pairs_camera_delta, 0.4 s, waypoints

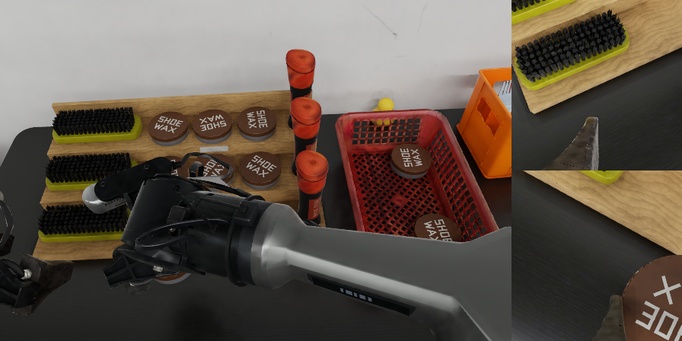R -107 103 534, -19 29 94, 86 -42 30, 65. L -246 95 471, 30 7 95, 91 28 -31, 82. Camera 569, -4 -66 -75

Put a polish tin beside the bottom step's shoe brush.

R: position x=-18 y=-6 z=-4 rotation rx=+0.5 ry=-0.1 rz=+0.4 grip=-8 | L: position x=+0 y=+0 z=+0 grip=+1
